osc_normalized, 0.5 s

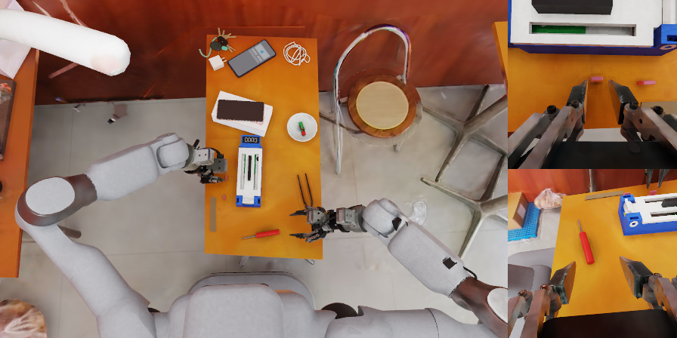R 278 -150 82, 2 75 -67, 100 -2 0, 59. L 449 71 39, -1 -43 -91, -100 4 0, 26. Camera 118 -30 1391, 25 0 -97, -1 -100 0

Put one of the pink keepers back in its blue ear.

[-0.002, 0.001, 0.000, 0.000, 0.000, 0.000, -0.35, -0.001, -0.035, -0.081, 0.000, 0.000, 0.000, 0.41]
